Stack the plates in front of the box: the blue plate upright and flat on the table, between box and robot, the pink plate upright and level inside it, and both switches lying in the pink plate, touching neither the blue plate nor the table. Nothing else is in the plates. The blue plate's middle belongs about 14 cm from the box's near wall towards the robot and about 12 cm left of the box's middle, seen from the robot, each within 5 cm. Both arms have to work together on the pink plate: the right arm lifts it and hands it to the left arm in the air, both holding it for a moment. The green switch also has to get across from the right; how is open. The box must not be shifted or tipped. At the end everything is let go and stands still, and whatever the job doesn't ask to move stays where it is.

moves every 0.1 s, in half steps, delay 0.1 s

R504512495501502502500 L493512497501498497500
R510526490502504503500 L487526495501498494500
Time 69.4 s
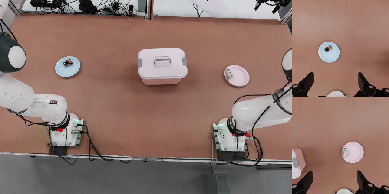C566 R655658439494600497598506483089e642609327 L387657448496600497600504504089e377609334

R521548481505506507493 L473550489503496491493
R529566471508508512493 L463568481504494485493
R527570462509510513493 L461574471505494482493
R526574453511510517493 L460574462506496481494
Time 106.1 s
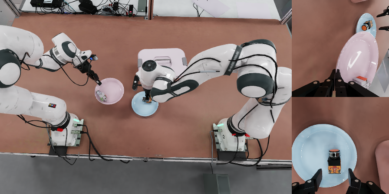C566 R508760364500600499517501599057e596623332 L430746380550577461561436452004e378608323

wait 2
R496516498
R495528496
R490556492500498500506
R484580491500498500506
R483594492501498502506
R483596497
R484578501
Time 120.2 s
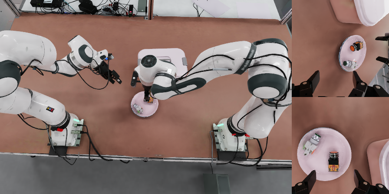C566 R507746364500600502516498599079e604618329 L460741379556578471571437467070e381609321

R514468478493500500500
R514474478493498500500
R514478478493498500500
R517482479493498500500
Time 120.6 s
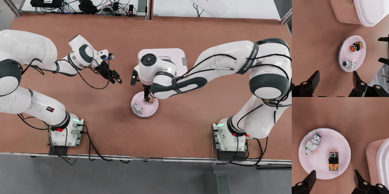C566 R506744364499600503516498599079e604618328 L460741379556578470570437467070e381609322

R518484480492500498500
R518484480492500498500
R516484484493498500500
R512488489
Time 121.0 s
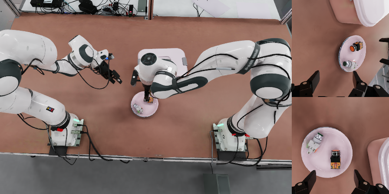C566 R507742363500600500516500599079e605617328 L460741379556578470570437467070e381609322

R510496493
R509502496
R505506497
R502504499
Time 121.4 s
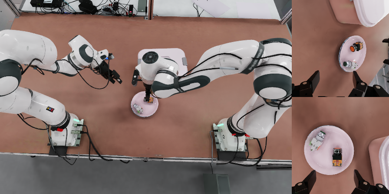C566 R509741362500600499515501599079e607616328 L460741379556578471570437467070e381609322

R497502499
R494500502
R494500502
R494500502
R494500502
R494500502
R497500502
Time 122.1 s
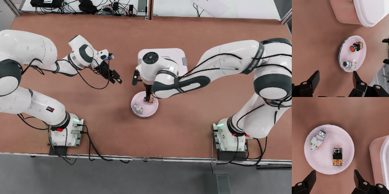C566 R509742362500600499515501599079e607616327 L460741379556578471570437467070e381609322

hold
hold
hold
hold
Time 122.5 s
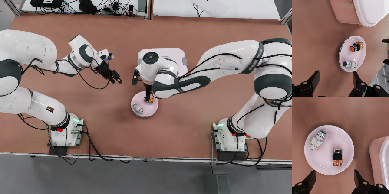C566 R508742362500600499515501599079e607616327 L460741379556578471570437467070e381609322

hold
hold
hold
hold
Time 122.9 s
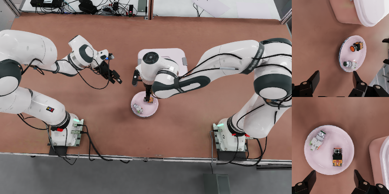C566 R508742362500600499515501599079e607616327 L460741379555578471570437467070e381609322

hold
hold
hold
hold
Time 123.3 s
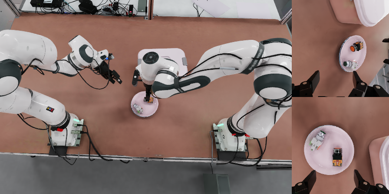C566 R509742362500600499515501599079e607616327 L460741379555578471570437467070e381609322

done
